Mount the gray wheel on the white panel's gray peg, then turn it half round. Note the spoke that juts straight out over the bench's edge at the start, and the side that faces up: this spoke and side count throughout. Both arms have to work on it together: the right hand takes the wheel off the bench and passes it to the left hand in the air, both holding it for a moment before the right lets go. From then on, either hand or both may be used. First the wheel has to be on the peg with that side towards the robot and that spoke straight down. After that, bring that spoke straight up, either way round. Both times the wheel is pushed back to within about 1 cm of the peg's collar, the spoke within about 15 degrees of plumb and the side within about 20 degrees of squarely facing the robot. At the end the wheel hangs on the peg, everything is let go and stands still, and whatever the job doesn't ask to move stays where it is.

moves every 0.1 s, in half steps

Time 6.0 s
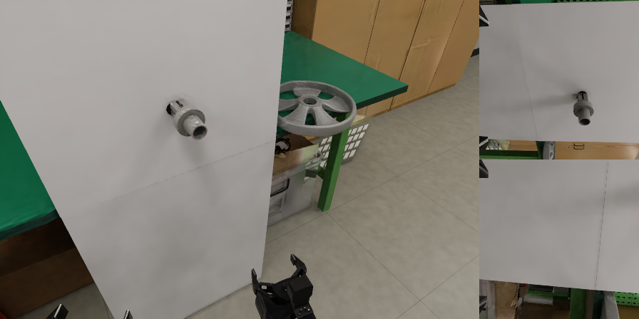C539 R518691382465497594594495535105e588669267 L441634324507494600600500493105e477666198

R512496511498500506471
R522490524495500514471
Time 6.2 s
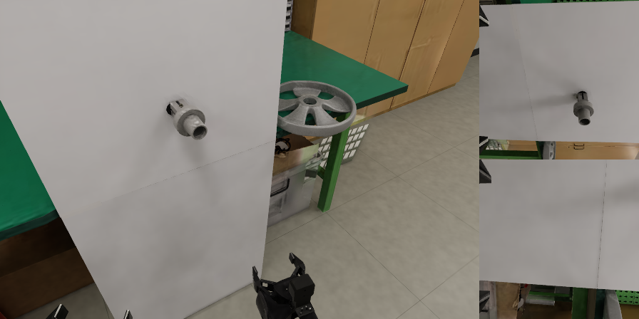C539 R519691383465498594594499535090e588669267 L441634324507494600600500493105e477666198

R539482539495502521479
R544474548494502525495e535494541
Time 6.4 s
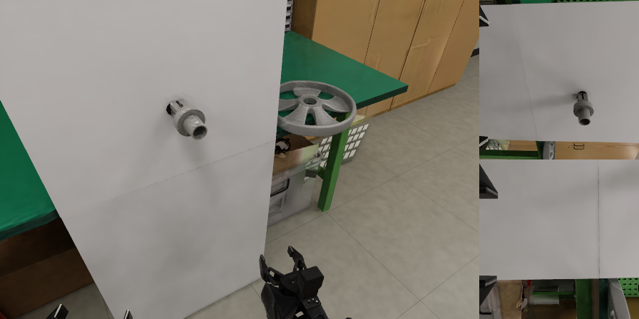C539 R523689387466497594594509534077e590669269 L441634324507494600600500493105e477666198

R549474551494502525500e544492548
R540474547495500524500
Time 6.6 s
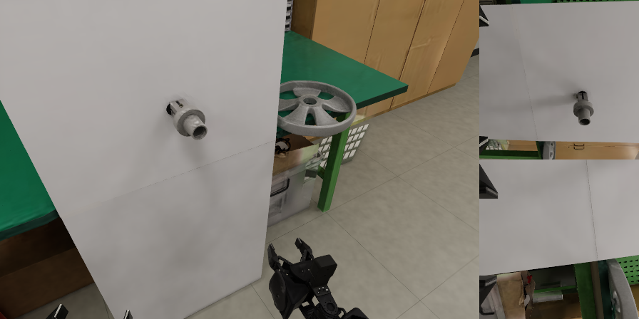C539 R529686392467497594592518533077e594668273 L441634324507494600600500493105e477666198

R538474543493500527500
R544470548493502527500e528490533
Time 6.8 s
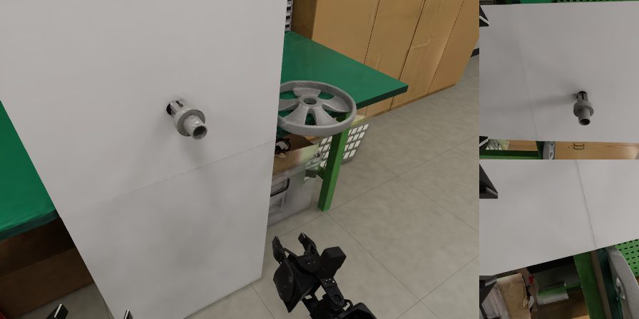C539 R533684397467497594590530532077e595668275 L441634324507494600600500493105e477666198

R547466550493502527500e533488539
R538466546493500527500
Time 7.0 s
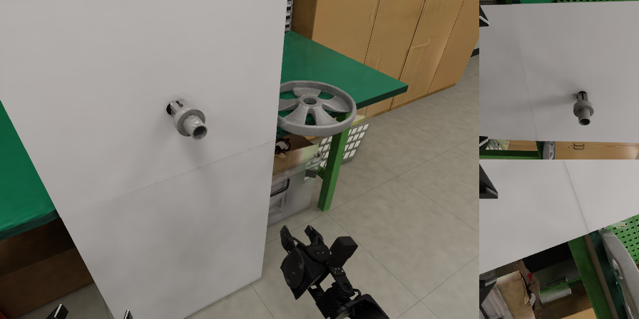C539 R537682402468497595587540531077e598666279 L441634324507494600600500493105e477666198

R537466545491500528500
R541462548493502530500e519490529
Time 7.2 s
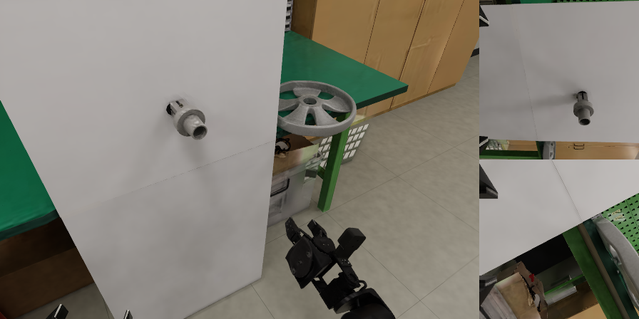C539 R540680405468497595583547529077e598666280 L441634324507494600600500493105e477666198

R544458548493504530500e523488532
R538458546493502527500
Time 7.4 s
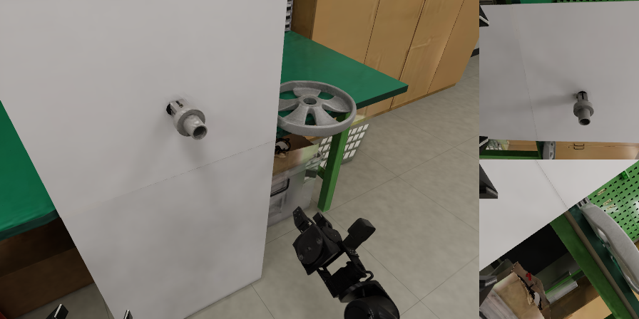C539 R546675411470497595576560526077e601665284 L441634324507494600600500493105e477666198

R535456543493500530500
R539452544492502531500
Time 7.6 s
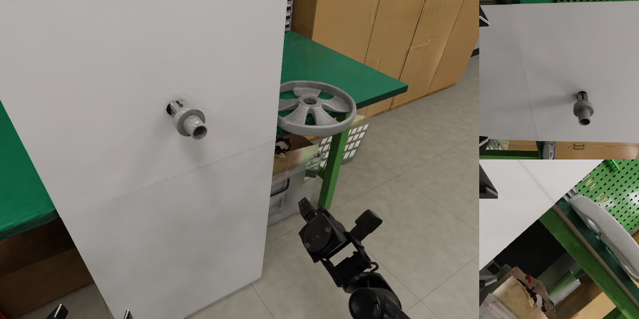C539 R549672415471497596569569523077e602664286 L441634324507494600600500493105e477666198

R539452544492502531500
R539450544492502531500
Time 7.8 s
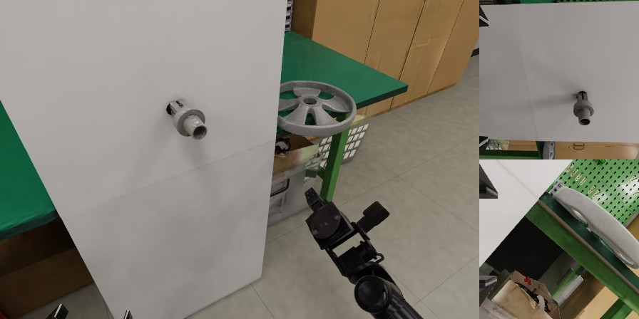C539 R553668420471498596560577520077e602663288 L441634324507494600600500493105e477666198

R538448543492502531500
R536446542493502532500e509486529
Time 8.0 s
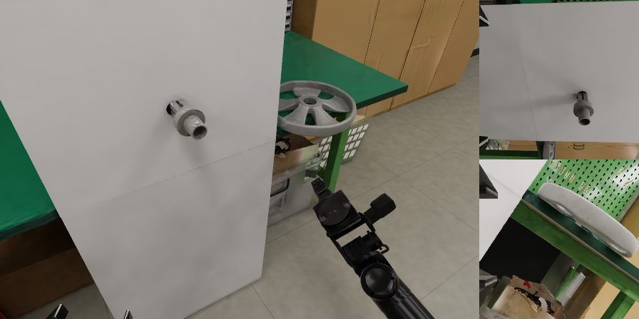C539 R557663424472498596550585517077e602662290 L441634324507494600600500493105e477666198

R535444541493502532500e507486530
R533444542492502531500
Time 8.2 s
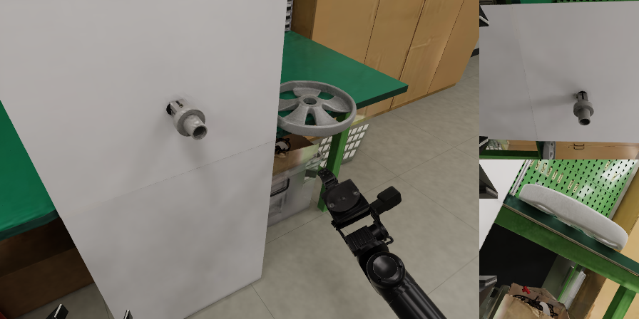C539 R560658428473498596540591513077e603661293 L441634324507494600600500493105e477666198

R530442540491502533500
R531440538491504533500
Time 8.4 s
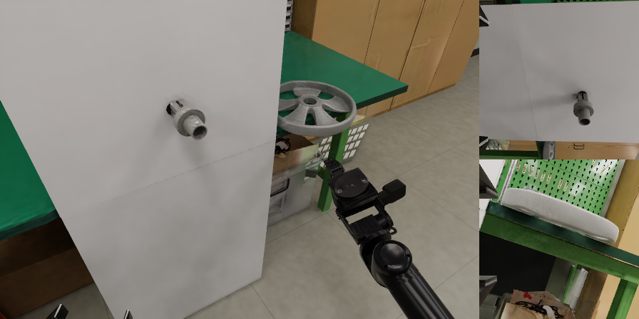C539 R563653432474499596528595509077e602660296 L441634324507494600600500493105e477666198

R530438537491504533500
R528434536492502534500
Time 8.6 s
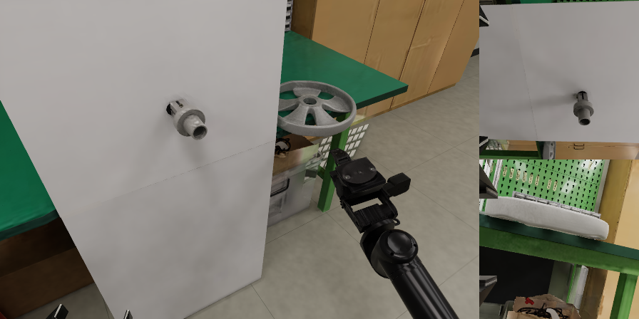C539 R566648435475500597516599505077e600658298 L441634324507494600600500493105e477666198

R523442529494502528500
R521452525493502522500
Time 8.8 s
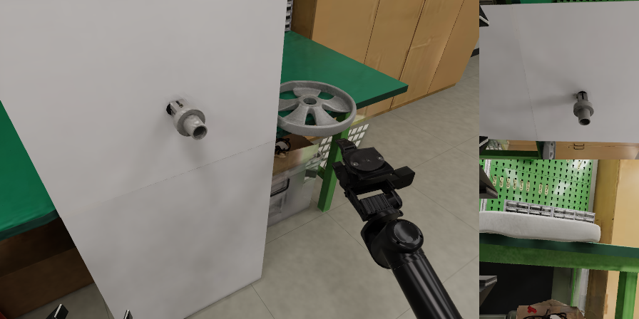C539 R568643438475500597507600502077e599657301 L441634324507494600600500493105e477666198

R512466517495500516500
R510472513499502512500
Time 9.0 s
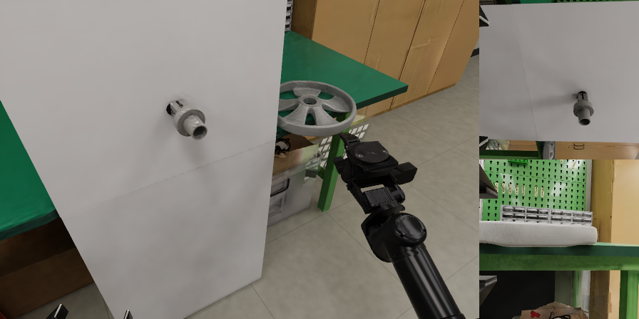C539 R569640439475500597502600501077e598656302 L441634324507494600600500493105e477666198

R505488506498502506500
R502494501
